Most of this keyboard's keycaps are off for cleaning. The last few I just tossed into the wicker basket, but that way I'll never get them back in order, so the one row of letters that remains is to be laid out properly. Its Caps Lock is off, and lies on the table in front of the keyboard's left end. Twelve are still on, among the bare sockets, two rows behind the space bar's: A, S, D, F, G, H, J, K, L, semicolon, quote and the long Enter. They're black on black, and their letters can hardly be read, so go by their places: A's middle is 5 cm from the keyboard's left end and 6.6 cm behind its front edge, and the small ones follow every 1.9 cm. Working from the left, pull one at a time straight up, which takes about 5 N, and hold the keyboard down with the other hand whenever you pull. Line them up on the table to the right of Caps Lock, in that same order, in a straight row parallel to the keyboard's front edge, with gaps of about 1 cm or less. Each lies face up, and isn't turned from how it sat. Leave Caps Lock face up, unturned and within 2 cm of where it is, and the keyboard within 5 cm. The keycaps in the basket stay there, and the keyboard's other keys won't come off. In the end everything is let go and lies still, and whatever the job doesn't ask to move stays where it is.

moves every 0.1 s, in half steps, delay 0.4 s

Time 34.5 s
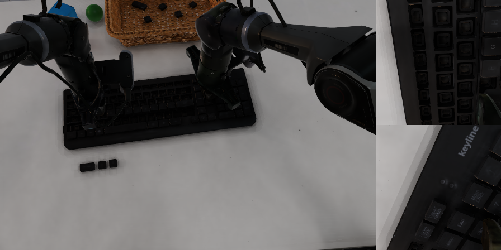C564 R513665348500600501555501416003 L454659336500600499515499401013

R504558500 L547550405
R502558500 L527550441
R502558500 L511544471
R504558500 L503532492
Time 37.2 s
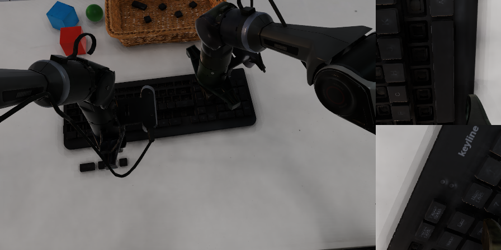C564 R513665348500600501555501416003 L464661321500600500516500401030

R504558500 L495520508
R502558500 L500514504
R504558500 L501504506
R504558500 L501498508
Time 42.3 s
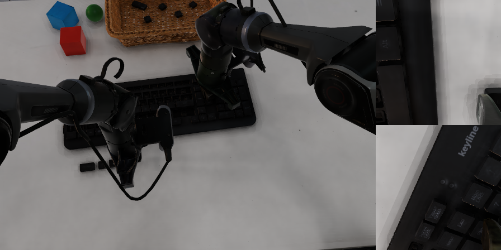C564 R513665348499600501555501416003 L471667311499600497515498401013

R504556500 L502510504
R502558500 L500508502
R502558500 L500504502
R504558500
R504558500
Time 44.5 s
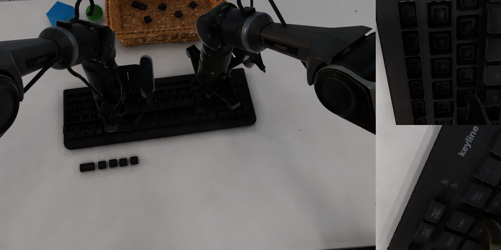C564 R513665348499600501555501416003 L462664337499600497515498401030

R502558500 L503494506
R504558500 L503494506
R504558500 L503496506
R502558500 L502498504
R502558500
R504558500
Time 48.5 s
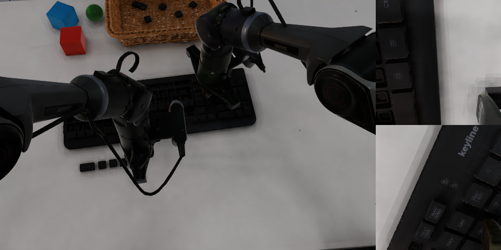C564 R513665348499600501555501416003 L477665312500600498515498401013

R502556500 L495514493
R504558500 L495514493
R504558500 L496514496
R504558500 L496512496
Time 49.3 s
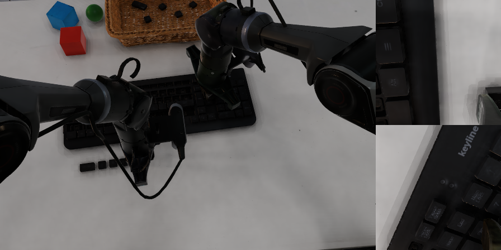C564 R513665348499600501555501416003 L477668312500600498516498401013

R504558500 L498486502500500500518
R502558500 L497472506500500500518
R502558500 L488438533500500500514
R504558500 L479408560
R504558500 L465414595
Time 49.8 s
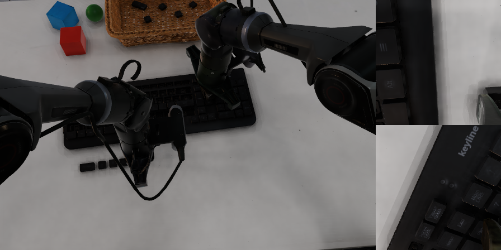C564 R513665348499600501555501416003 L477669312499600498515498401015

R504558500 L453438616
R502558500 L452470611
R502558500 L453496599
R504558500 L469520559
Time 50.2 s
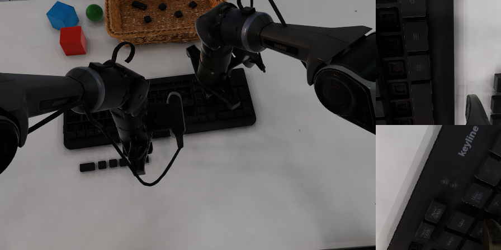C564 R513665348499600501555501416003 L476661318500600499516499401030

R504558500 L483536528
R504558500 L493538507
R502558498 L497534506
R502558498 L499518510
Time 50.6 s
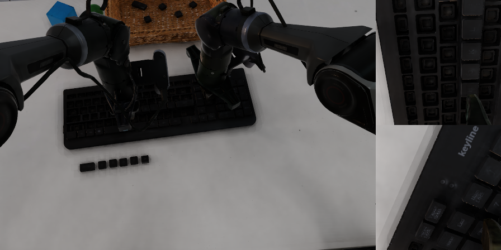C564 R513665348499600501555501416003 L469657336500600500517500401030

R504558500 L499506508
R504558500 L497498506
R504558500 L497496506
R502558500 L498496504
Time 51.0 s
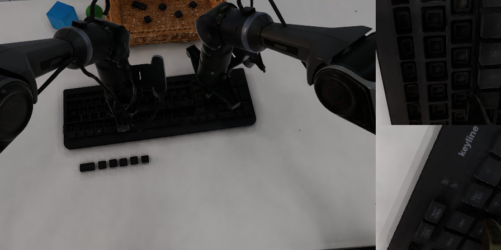C564 R513665348499600501555501416003 L468664337499600497516497401030

R502558498 L498496504
R504558500 L500496504
R504558500 L500496504
R504558500 L500496504
R502558500 L502496502
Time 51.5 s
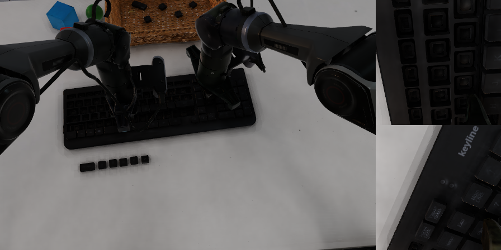C564 R513665348499600501555501416003 L468665337499600497515498401030

R502558498 L502496502
R502558500 L502496502
R504558500 L502496502
R504558500
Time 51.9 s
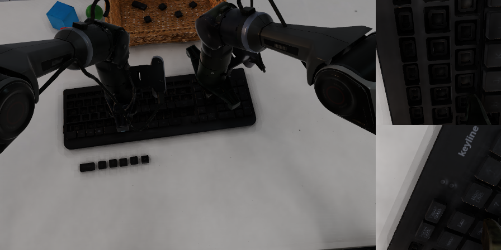C564 R513665348499600501555501416003 L467665337499600497515498401030

R504558500
R502558500
R502558500 L502498500502500500469
R504558500 L502498500502500500469
R504558500 L500498500500500500484
R504558498 L500500498500500500487
R504558498 L500500498500500500487
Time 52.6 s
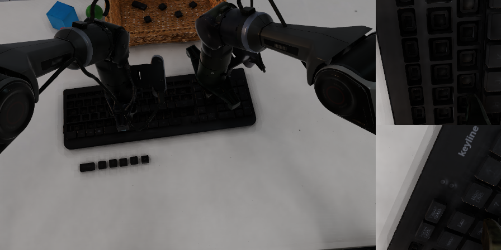C564 R513665348499600501555501416003 L468664338499600498515498401023

R504558498 L500500500500500500487
R504558498 L498478498
R504558498 L498456498
R504558498 L500458500
R504558498 L500468500
R504558498 L500490498
R504558498 L498500496
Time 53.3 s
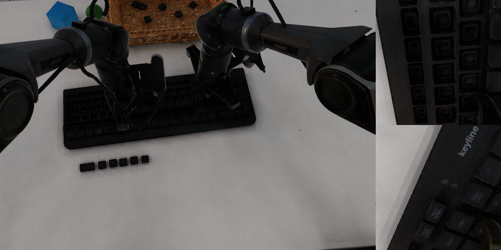C564 R513665348499600501555501416003 L467664338499600498515498401013

R504558498 L498502496
R504558498 L498502496
R504558498
R504558498
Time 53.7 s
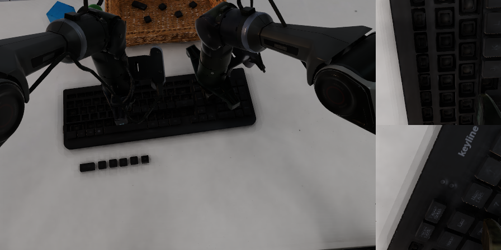C564 R513665348499600501555501416003 L468659339500600500515500401013

R504558498
R504558498
R504558498 L524502468
R504558498 L547502439
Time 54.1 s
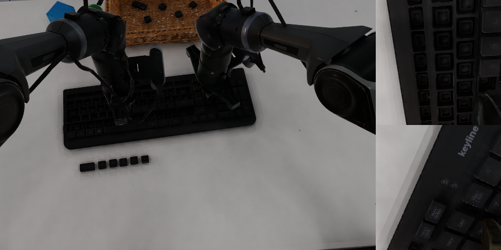C564 R513665348499600501555501416003 L467659338500600499515499401013

R504558500 L569512405
R504558500 L578518390
R504558498 L568532395
R504558498 L554544407506498499490
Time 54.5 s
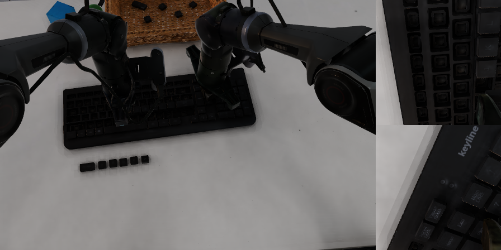C564 R513665348499600501555501416003 L469659336499600497515498401013

R504558498 L530544443506498497490
R504558498 L515538473506498497490
R504558498 L505526494
R504558498 L500522502
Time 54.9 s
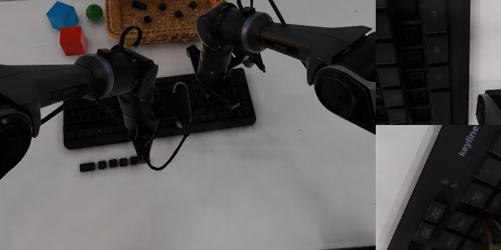C564 R513665348499600501555501416003 L480662318498600496514496401013

R504558498 L498518500
R504558498 L496514498
R504558498 L496510498
R504558498 L496508498
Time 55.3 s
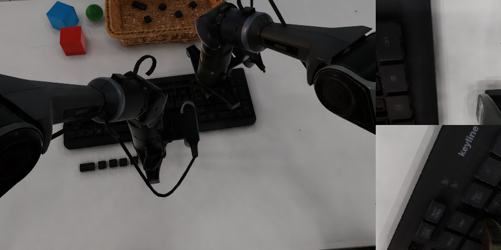C564 R513665348499600501555501416003 L483667313500600498515498401013

R504558498 L496508498
R504558498 L496508498
R504558498 L498506500
R504558498 L498504500
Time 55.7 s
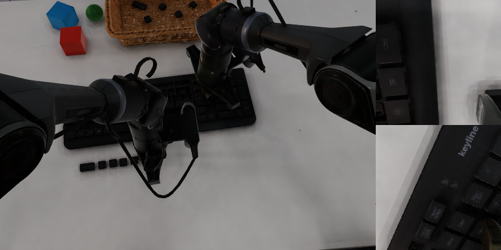C564 R513665348499600501555501416003 L483668313500600498515498401013

R504558498
R504558498
R504558498
R504558498
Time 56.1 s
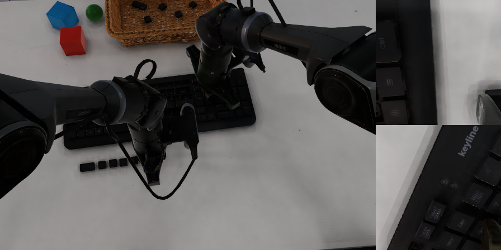C564 R513665348499600501555501416003 L483668312500600499516499401013

R504558498 L500486504500502500518
R504558498 L497472506500500500518
R504558498 L486454533500500500513
R504558498 L477436560
R504558498 L463440597
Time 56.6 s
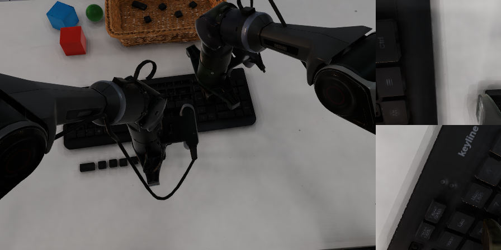C564 R513665348499600501555501416003 L483669312500600499515499401015

R504558498 L451450617
R504558498 L449476613
R504558498 L451498597496504504500
R504558498 L469516559494504503500
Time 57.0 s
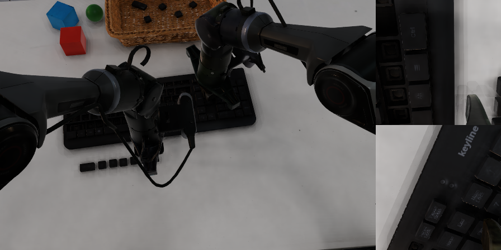C564 R513665348499600501555501416003 L481663318500600499516499401030

R504558498 L485524529496504502500
R504558498 L493520507
R504558498 L498514502
R504558498 L500504504
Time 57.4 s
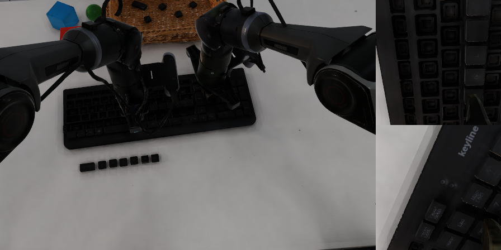C564 R513665348499600501555501416003 L473660337500600501517501401030

R504558498 L500500504
R504558498 L500498504
R504558498 L500498504
R504558498 L500498504
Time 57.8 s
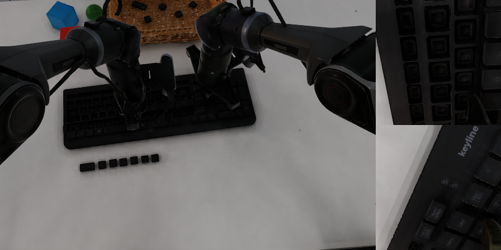C564 R513665348499600501555501416003 L472664338499600498515498401030

R504558498 L500498504
R504558498 L500498504
R504558498 L500498504
R504558498
R504558498
R504558498
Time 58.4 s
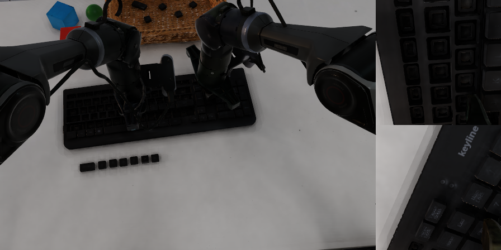C564 R513665348499600501555501416003 L472664338499600498515498401030

R504558498
R504558498
R504558498
R504558498
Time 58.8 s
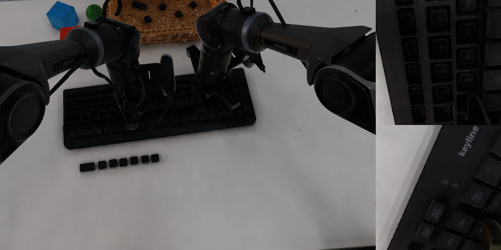C564 R513665348499600501555501416003 L472664338499600498514498401030

R504558498 L502500498500500500470
R504558498 L502500498500500500470
R504558498 L500500498498500500485
R504558498 L500500498498498500487
R504558498 L500500498500500500487
R504558498 L502500500500500500487
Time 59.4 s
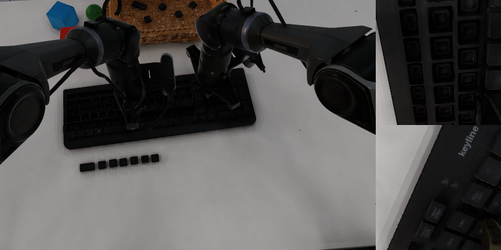C564 R513665348499600501555501416003 L472664339499600499514499401014

R504558498 L500478500
R504558498 L500456500
R504558498 L500458500
R504558498 L500464500
R504558498 L500474500
R504558498 L498488498
R504558498 L498490498
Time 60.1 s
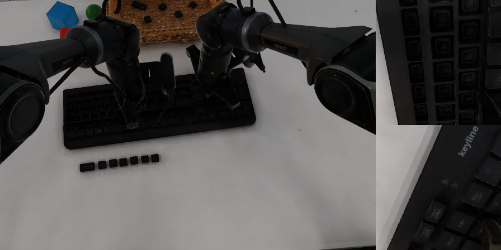C564 R513665348499600501555501416003 L472663339499600498515498401013

R504558498 L498490498
R504558498 L500492498
R504558498 L500494500
R504558498
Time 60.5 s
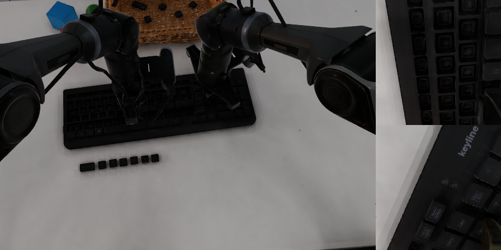C564 R513665348499600501555501416003 L472660339499600499515499401013

R504558498
R504558498
R504524498 L525500471
R504490498 L551500441
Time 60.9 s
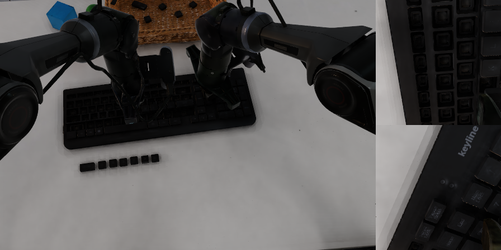C564 R513665348499600501555501416003 L472659339499600498515499401013

R504466498 L573510405
R504442498 L585524387
R525446507 L572540393
R547460515500498500500 L559550404
R562480519 L533548441
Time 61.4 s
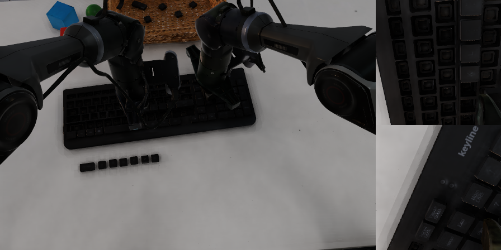C564 R513665348499600501555501416003 L476658333499600497515497401013

R576492518496498498500 L515542469
R578496519496500498500 L505532492
R574492520496498500500 L498530498
R551492514 L496524496
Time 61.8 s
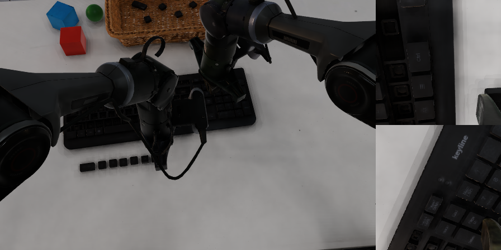C564 R516659349500600501555501417003 L487663316498600497514497401013

R527492507 L494520495
R510492501 L494516495
R502492496 L494516495
R502492496 L494516495
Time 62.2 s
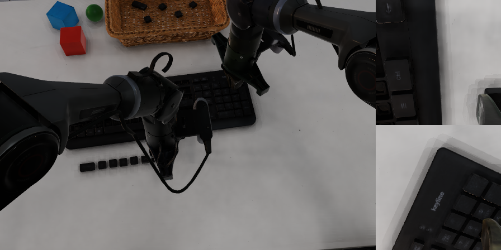C564 R528659352502600498555497416003 L489666314500600498515499401013

R502494498 L494516495
L496512496
L498508498
hold
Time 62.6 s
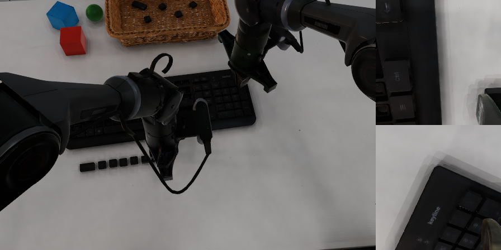C564 R530659352502600498555497417003 L489667314500600498515499401013

hold
hold
hold
R500508500 L500486502500500500518
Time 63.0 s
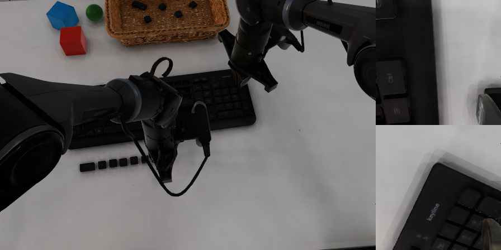C564 R530658352501600498556497417003 L488668313499600498515498401013

R500516500 L497472506500500500518
R500524502 L486454533500500498514
R500530504 L475438560
R500534504 L457440596500500496500
R500538504 L447452617501500494500
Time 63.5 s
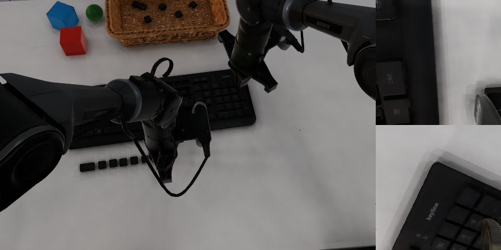C564 R530658352501600497556497417003 L488668313499600498515499401023

R498540504 L447474615501500494500
R498542504 L451496599497500494500
R498546504 L467514559496500496500
R500550504 L485522527
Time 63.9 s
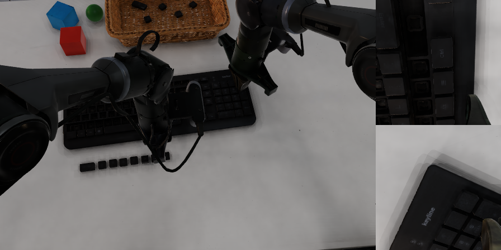C564 R531661351502600497556497417003 L484661324500600500515500401030

R500552504 L497520506
R500562504 L504514504
R500560504 L505504507
R500558504 L505498509
